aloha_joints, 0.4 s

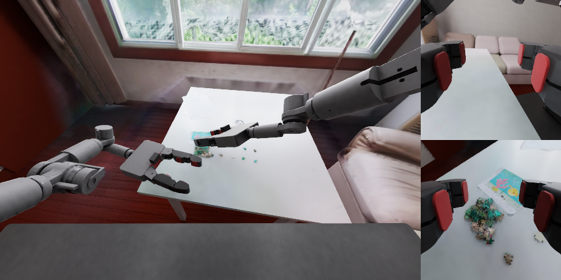R joints 17 93 105 74 -82 -25 54, 667 27 73, 48 63 -61, 67 -71 -21, 106. L joints -137 -85 102 -18 -94 108 114, 425 70 113, -33 -94 -1, -94 33 0, 106. Torso joints 454. Base. Camera 139 -1 646, 67 0 -75, 0 -100 0
[-2.385, -1.491, 1.772, -0.320, -1.633, 1.880, 1.996, 1.00, 0.304, 1.621, 1.824, 1.298, -1.426, -0.438, 0.943, 1.00, 0.454, 0.000, 0.000, 0.000]

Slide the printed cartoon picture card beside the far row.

[-2.385, -1.491, 1.772, -0.320, -1.633, 1.880, 1.996, 0.99, 0.291, 1.638, 1.836, 1.268, -1.442, -0.415, 0.972, 1.00, 0.454, 0.000, 0.000, 0.000]
